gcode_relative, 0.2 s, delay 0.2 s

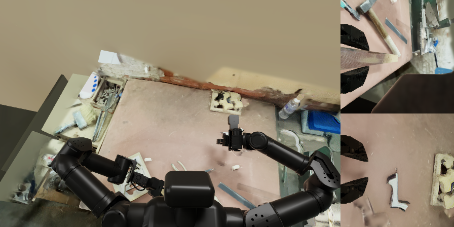R 418 -240 88, 33 -1 -94, -3 -100 0, 38. L 100 9 77, -32 -86 -41, -94 35 0, 37. Camera -22 36 1176, 49 3 -87, 4 -100 -1

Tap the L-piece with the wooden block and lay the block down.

T1 G91 G1 X0.0 Y0.0 Z0.0 A0.0 B0.0 C0.0 S38.4
T2 G91 G1 X1.7 Y6.0 Z1.2 A0.0 B0.1 C-1.0 S0.0
